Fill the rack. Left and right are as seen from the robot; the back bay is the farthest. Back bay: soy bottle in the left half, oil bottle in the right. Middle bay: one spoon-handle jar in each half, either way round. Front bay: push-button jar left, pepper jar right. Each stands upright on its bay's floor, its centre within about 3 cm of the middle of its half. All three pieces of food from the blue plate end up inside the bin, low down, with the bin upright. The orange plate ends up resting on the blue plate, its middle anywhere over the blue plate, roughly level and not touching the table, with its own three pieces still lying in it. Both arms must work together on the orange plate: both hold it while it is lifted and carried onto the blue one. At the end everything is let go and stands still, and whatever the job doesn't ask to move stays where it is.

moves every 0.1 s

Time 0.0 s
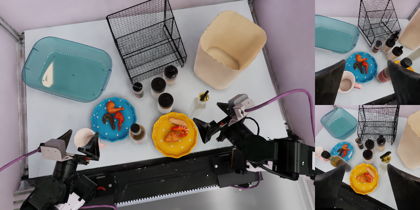C575 R531670290444528578583516554086 L439683276515513598597481487086

R499501503506496503500
R498503506512492506500
R501506509517490508500
R502500511521489511500
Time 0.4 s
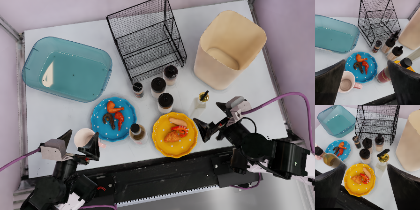C575 R533678292441524577581512558086 L439683276515513598597481487086

R502493509524489513481
R499494508525489512481
R498496506526490511481
R499495506527491511494
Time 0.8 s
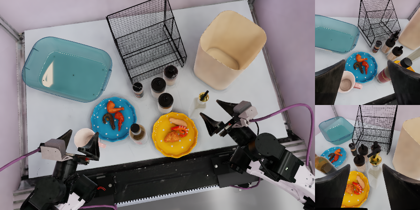C575 R537684296438508578579508561066 L439683276515513598597481487086

R501495506527493510500
R502495506526494509500
R503494505519496507500
R503494504512499506500
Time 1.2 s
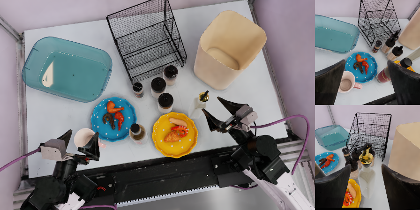C575 R540692301440492579580502561062 L439683276515513598597481487086

R500487500509498505500
R497485497507497504500
R498484497506498503500
R498485497506498503500
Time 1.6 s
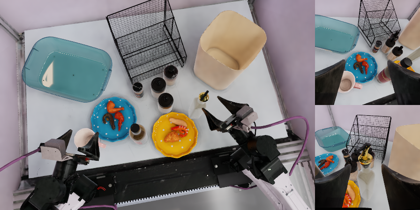C575 R540692302439489578579502562062 L439683276515513598597481487086

R499485498506499503500
R500485498506499503500
R500487498505499503500
R500491498504500502500
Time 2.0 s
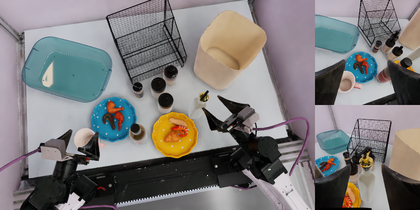C575 R540689301438485577578501562062 L439683276515513598597481487086

R500495499
R501498500
hold
R501503501
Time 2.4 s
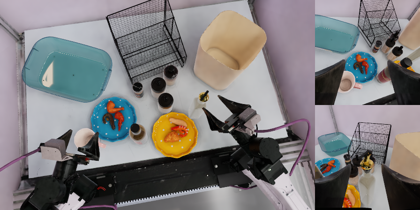C575 R539687301438483577578501563062 L439683276515513598597481487086

R500503501
R501503501
R501503501
R500503501
R500503501
R500503501
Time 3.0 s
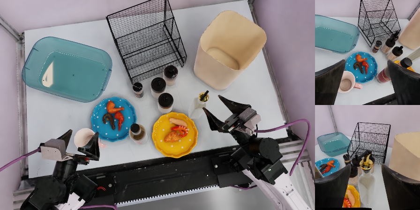C575 R540687301439483577578501562062 L439683276515513598597481487086

R500502501
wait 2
R496508506501500501500
R492514512503500502500
R487524516503500503500
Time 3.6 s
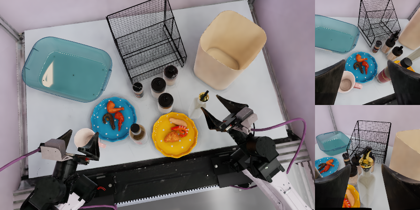C575 R538692303439484577578501562062 L439683276515513598597481487086

R485525517504499503500
R487517514504499503500
R490509511505499504500
R493499506504499504500
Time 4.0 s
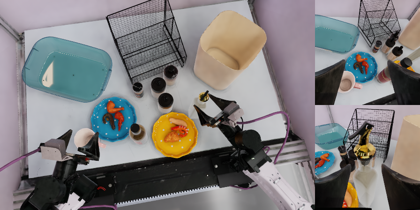C575 R535705308439488578578501562062 L439683276515513598597481487086

R495495504504499503500
R497491501503499503500
R497491500503499502500
R498493499502499502500
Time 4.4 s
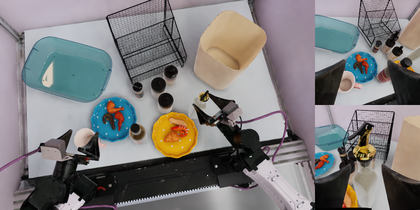C575 R534705309439486578578501562062 L439683276515513598597481487086

R498494499
R498495499
R498495499
R498495499
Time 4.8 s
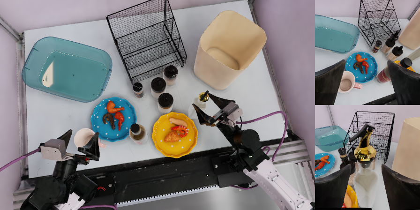C575 R534704309438485577578501562062 L439683276515513598597481487086

R499497500
hold
hold
hold
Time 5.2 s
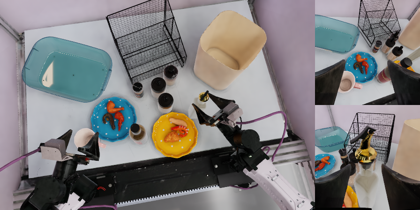C575 R533703309438484577578501563062 L439683276515513598597481487086

hold
hold
R500500500500500500460
R500500500500500500460
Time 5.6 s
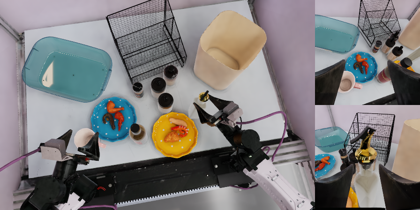C575 R533703309438484577578501563039 L439683276515513598597481487086

R500500500500500500460
R500500500500500500474
R500500500500500500474
R500500499500500500474
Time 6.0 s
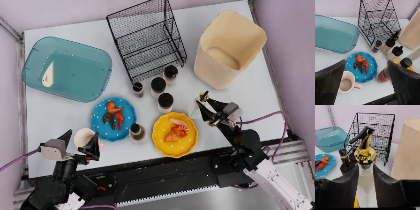C575 R533703309438484577578501563027 L439683276515513598597481487086

R502470498505499504490
R504440496510498507490
R505429496508498505490
R505420496505498504490
R504421495503497503490
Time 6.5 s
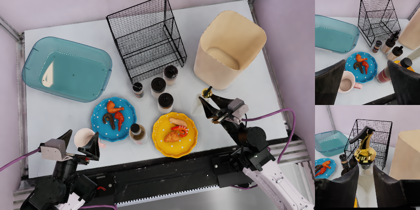C575 R535691309438483577578500563027 L439683276515513598597481487086

R504432495499497500490
R503449497497498499490
R503458497496498498490
R502465496500499501490
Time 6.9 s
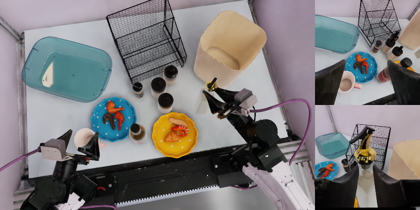C575 R535679310438490578578501563027 L439683276515513598597481487086

R504466496504500503490
R503468495506500505490
R504468494507500506490
R503466494508500506490
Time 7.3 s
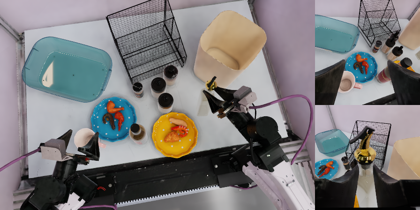C575 R535680310438494578578501563027 L439683276515513598597481487086

R503465494509500506490
R503465494509500506490
R504465495509500506490
R504467495508500506490
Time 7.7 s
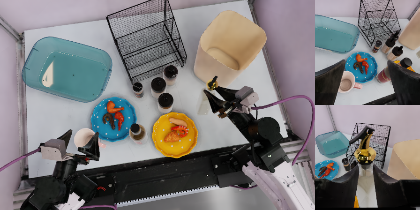C575 R536676310438491578578501563027 L439683276515513598597481487086

R502474495507500505490
R501484497505500504490
R500493499503500502490
hold
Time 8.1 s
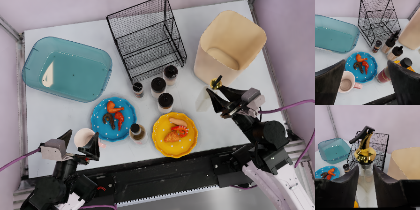C575 R536670309438484577578501563027 L439683276515513598597481487086

hold
R500503501
R500503501
R500504501
R499504501
R500504501
R500504501
R500504501
R500504501
R497490512502502501490
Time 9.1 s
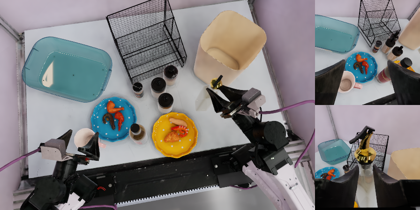C575 R536670309438483577578501563027 L439683276515513598597481487086

R494477523505504503490
R486471538505506503490
R481465548506506503490
R478459552507507503490
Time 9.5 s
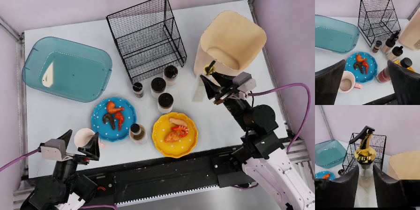C575 R531669322442487580581502559027 L439683276515513598597481487086

R477455552508506503490
R476456553508506503490
R476454552508506503490
R475456555507507502490
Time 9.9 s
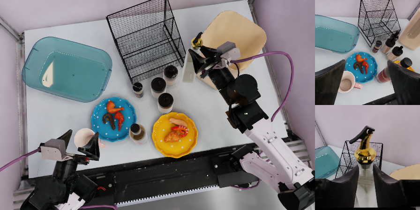C575 R524665339446487583584502554027 L439683276515513598597481487086

R473461556505507501490
R473469557503507499490
R473476556501507498490
R475478553501506497490
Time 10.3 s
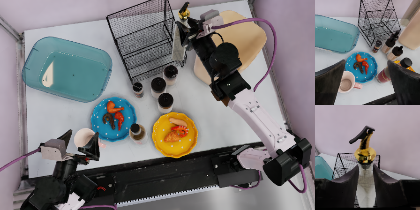C575 R514659359452487587587502549027 L439683276515513598597481487086

R476479550500506497490
R477481545500505497490
R478483542500505497490
R479487539500504497490
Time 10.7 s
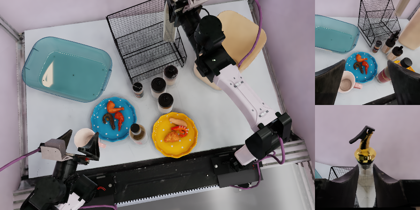C575 R506653378458486590590502543027 L439683276515513598597481487086

R479490537499504496490
R481493534499504496490
R482495532498504496490
R483497528498503496490
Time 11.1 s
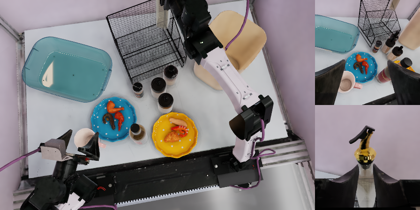C575 R499652391462486591592502539027 L439683276515513598597481487086

R484498526498503496490
R485499521498502496490
R486500518498501496490
R488496511500500497490
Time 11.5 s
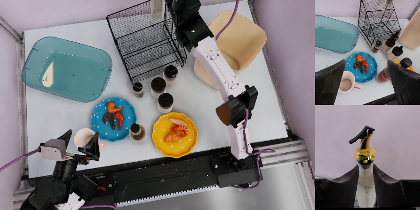C575 R495652401464486592593502536027 L439683276515513598597481487086

R489492505502498498490
R493492499
R495491495
R497490493
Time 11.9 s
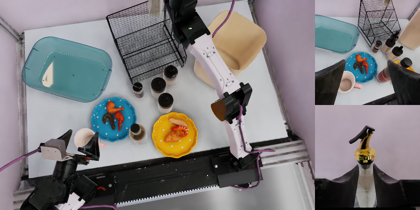C575 R494652403464485592593502536027 L439683276515513598597481487086

R497490492
R497490492
R497490492
R497491493
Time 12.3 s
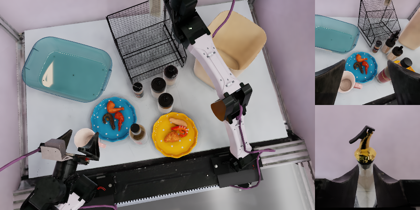C575 R494652403464486592593501536027 L439683276515513598597481487086

R497491494
R498494495
R499497497
hold
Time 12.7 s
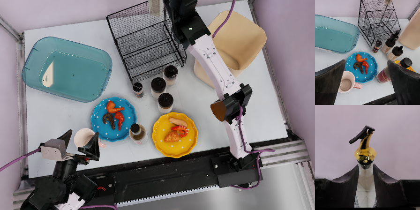C575 R493650401463485592593500537027 L439683276515513598597481487086

hold
hold
hold
hold
R502499500
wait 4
R502502499502501502490
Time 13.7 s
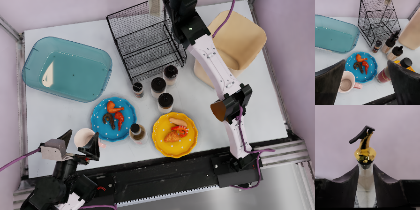C575 R492651401462486592593500538027 L439683276515513598597481487086

R503505499505501504490
R503513499506501504490
R504512498508501505490
R504511498509501506490
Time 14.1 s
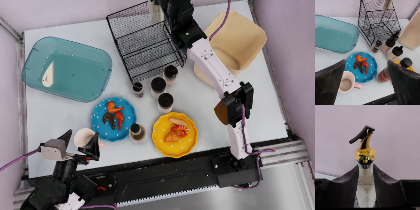C575 R492664402462489592593499538027 L439683276515513598597481487086

R505511497510501507490
R504516498509501506490
R503523499508501506490
R502527500507501505490
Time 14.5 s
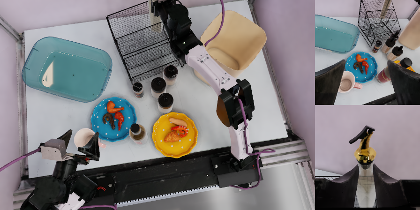C575 R492677401462489592593499538027 L439683276515513598597481487086

R502529501507501505490
R502529501506501505490
R501532502505501504490
R500530504503501503490
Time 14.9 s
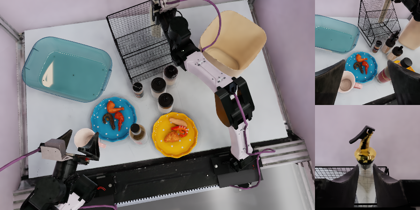C575 R493688400462486592593499538027 L439683276515513598597481487086

R500530505
R499525507501501501490
R499521507
R498519507
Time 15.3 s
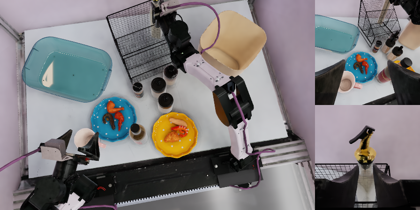C575 R493690400462484591593500538027 L439683276515513598597481487086

R498517506
R498517506
R498517507
R499517506
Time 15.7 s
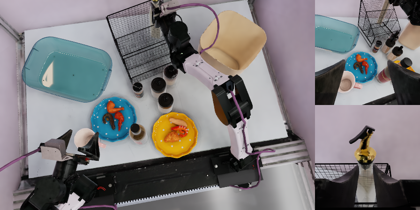C575 R493692400463484591593500538027 L439683276515513598597481487086

R499512504
R500503502
R500503501
R500503501
R499503501
R499503501
R500503501
R500503501
R500503501
R499503501
R500503501
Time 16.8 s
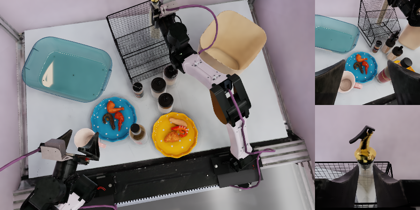C575 R493693401463483591593500538027 L439683276515513598597481487086

R500503501498500499530 L513500499504509501500
R500503501498500499530 L526501498508518501500
R500503500498500499528 L537503495512526502500
R500506500 L541501492515530501500
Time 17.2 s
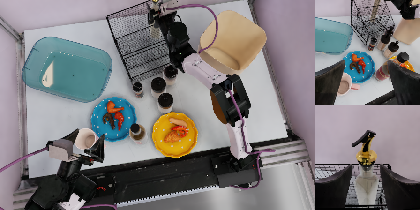C575 R492692401463482591593500538056 L444687276528511595595483474086

R502509488495498497500 L542496490517531501487
R504510476493497495500 L542495490517531501487
R509509458490494491500 L542495488517532502478
R513500443489491489500 L541495487518532502486
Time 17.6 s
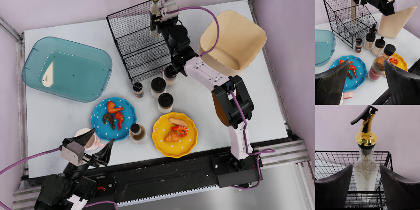C575 R495699396461493592592498539056 L454691275550503586586487450065

R513491427489488489500 L540496487518532502490
R512492417490485489500 L539497487518532502500
R511509410488484488500 L535498488517530502500
R512528409485483486500 L531499489517528502500
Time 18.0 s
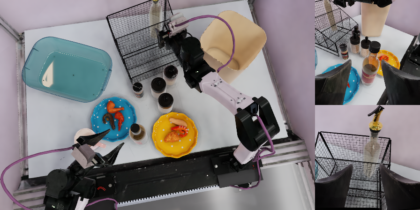C575 R500694373451503587587495549056 L463694273571496570570495429060

R513542409483484486494 L521499493511519502500
R514546409482484486494 L513499496506511501500
R515547409482485487494 L506494497504505500500
R516545409482485488500 L503495499503503500500
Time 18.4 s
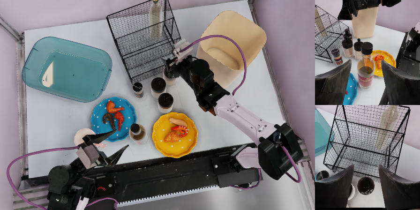C575 R505703347441521578579495561049 L467695273578493562562498421060

R518546410482486489500 L502497500502502500500
R519549410481486490500 L502498500
R519549416482487490500
R519548421482489491500
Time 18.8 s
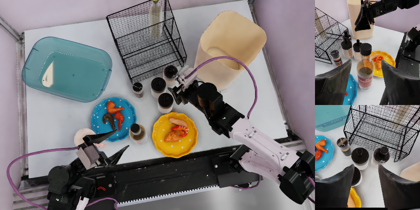C575 R510710323434534567570497571049 L467695272579492560561499420060

R517542435485491492500
R515537446487493493500
R509524466492495496500
R504514481496497498500
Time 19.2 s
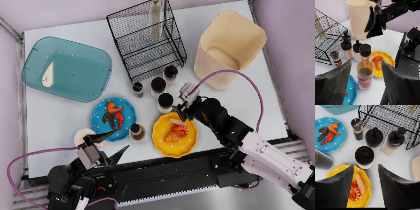C575 R512714309430540559565500576049 L468694272580492560560499420060

R502511490497498499500
R502512492497499499500
R503512493497499499500
R503512493497499498500
R503512493498499498500
R503512493498499498500
R502512493
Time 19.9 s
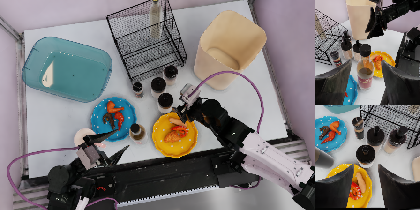C575 R513715308430541559564500577049 L468694272580492560560500420060

R502510495
R501506497
R501502499
hold
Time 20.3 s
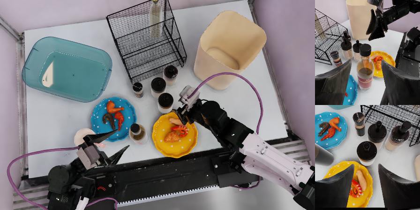C575 R513717307430543558564500577049 L468694272580492560560500420060

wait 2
L505502510504497500500
L510505521508494499500
L518510526508494499500
L521510528508494498500
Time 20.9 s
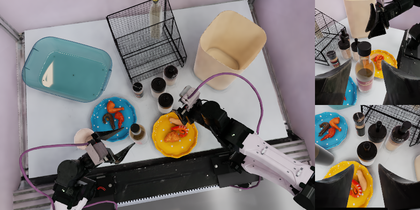C575 R513717307430543558564500577049 L473701276581494558559501419060

L518503525507494497500
L515497520507495495500
L510491513506497495500
L508489507505499496500
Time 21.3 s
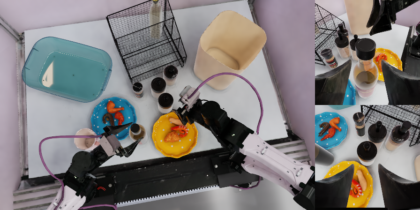C575 R513717307430543558564500577049 L478708281580497560560500420060

L504485503504500496500
L503485500504500497500
L501486500504500497500
L501486500504500497500
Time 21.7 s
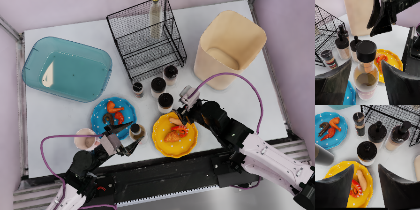C575 R513717307430543558564500577049 L479708282580496560560500420060

L501486500504500497500
L501487499503500497500
L501488500503500497500
L501489500502500498500
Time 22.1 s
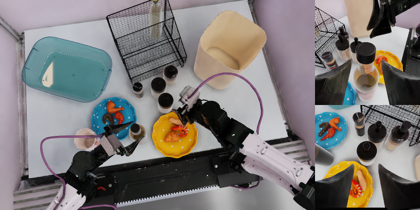C575 R513717307430543558564500577049 L479707282580494560560501420060

L500490500
L500492500
L500493500
L500495501
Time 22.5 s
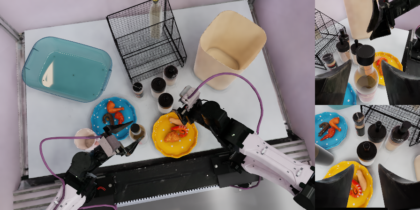C575 R513717307430543558564500577049 L479705282580493559560502420060

L500497501
hold
hold
hold
hold
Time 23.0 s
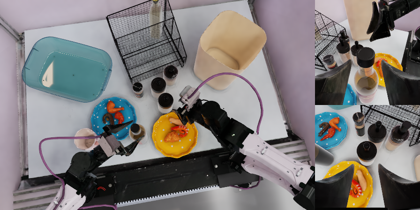C575 R513717307430543558564500577049 L479704282580492559560502420060

L500502500499499500460
L500502500500500500460
L500502500500500500460
L500502500500500500470
